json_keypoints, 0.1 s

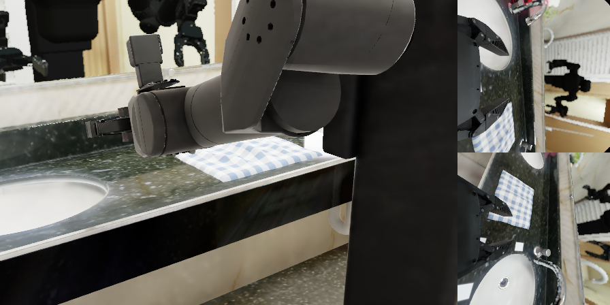R 280 -291 111, 60 29 -75, 23 -95 -19, 68. L 263 220 138, 95 -15 -27, -15 -99 2, 108. Camera -564 588 380, 77 -55 -32, -58 -81 0
{"right": {"points": [208.1, -326.2, 200.4, 269.8, -248.9, 119.3, 289.9, -333.1, 102.4]}, "left": {"points": [148.6, 238.5, 170.1, 252.9, 156.8, 139.3, 272.6, 283.3, 136.7]}}

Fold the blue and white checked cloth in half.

{"right": {"points": [242.5, -280.7, 188.4, 292.0, -224.2, 90.0, 301.0, -282.7, 79.4]}}
